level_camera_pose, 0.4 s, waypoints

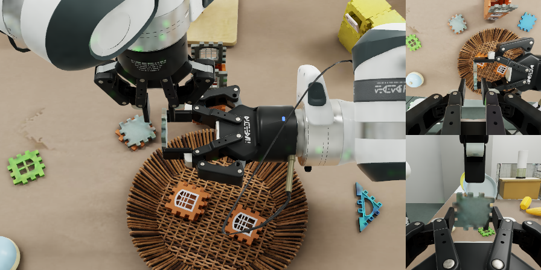R -44 681 399, -100 0 -1, -1 0 100, 54. L -55 624 399, 0 100 0, 100 0 0, 28. Camera 867, 0 86 51, 100 0 0
R489670350400500499499500600054 L486656350500600500600500500028

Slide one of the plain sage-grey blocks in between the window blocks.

R489670349400500499499500600014 L486664350500600500600500501028
